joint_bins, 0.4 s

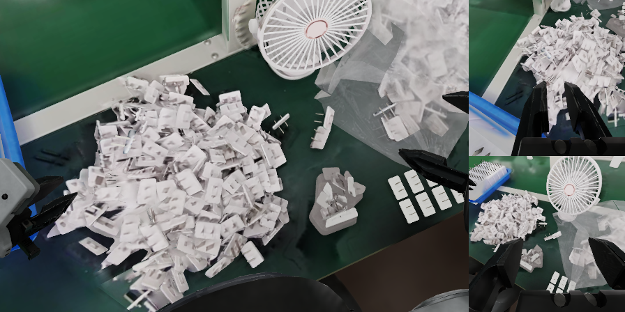R joints 17 -38 -63 -44 28 69 74, 182 -258 203, 71 45 -54, 48 -87 -10, 80. L joints -17 64 -2 -12 -28 32 -59, 277 154 123, 33 -72 -61, -91 -42 1, 21. Camera 96 1 737, 24 -9 -97, -35 -94 0

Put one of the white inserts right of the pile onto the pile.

96 119 183 167 117 81 131 255 128 128 128 128 128 128 128 64
